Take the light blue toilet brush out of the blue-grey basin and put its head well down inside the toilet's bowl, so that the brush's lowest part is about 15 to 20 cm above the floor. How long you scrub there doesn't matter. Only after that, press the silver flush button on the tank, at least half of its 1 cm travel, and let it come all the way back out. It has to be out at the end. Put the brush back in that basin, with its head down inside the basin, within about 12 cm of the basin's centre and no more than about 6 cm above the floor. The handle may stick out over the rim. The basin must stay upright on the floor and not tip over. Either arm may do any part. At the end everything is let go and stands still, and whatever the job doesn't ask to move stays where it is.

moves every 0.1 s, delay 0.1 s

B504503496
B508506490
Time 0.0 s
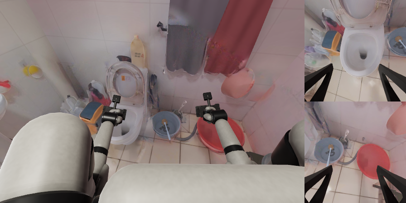C545 R588655385516564575598478498089e574604267 L441659382484567573597524499089e454604267

B511510486
B514512484
B514513483
B515513484
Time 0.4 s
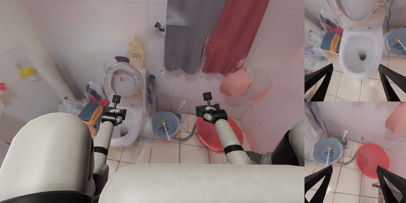C545 R588655385516564575598478498089e574604267 L441659382484567573597524499089e454604266

B515513484
B515513484
B515513483
B515513483
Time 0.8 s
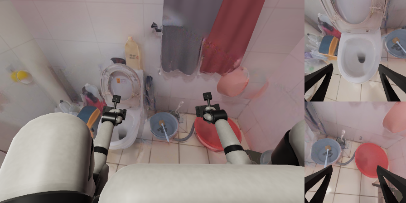C545 R588655385516564575598478498089e574604267 L441659382484567573597524499089e454604266

B515513483
B514513483
B514513484
B514513484
